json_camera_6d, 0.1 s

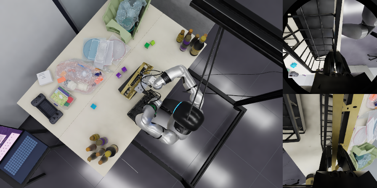R 8 -90 1308, -26 -5 96, -77 -60 -24, 10. L 43 113 1325, -13 31 94, 74 67 -11, 2. Camera 1410, 0 -16 -99
{"right": {"position": [0.008, -0.090, 1.308], "rotation": [-0.585, 0.802, -0.122, -0.767, -0.596, -0.238], "gripper": 0.010}, "left": {"position": [0.043, 0.113, 1.325], "rotation": [0.662, -0.680, 0.316, 0.738, 0.666, -0.112], "gripper": 0.002}}

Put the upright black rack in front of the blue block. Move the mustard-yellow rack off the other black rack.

{"right": {"position": [0.014, -0.085, 1.303], "rotation": [-0.583, 0.802, -0.130, -0.768, -0.596, -0.234], "gripper": 0.000}, "left": {"position": [0.043, 0.113, 1.322], "rotation": [0.665, -0.677, 0.315, 0.735, 0.668, -0.118], "gripper": 0.000}}
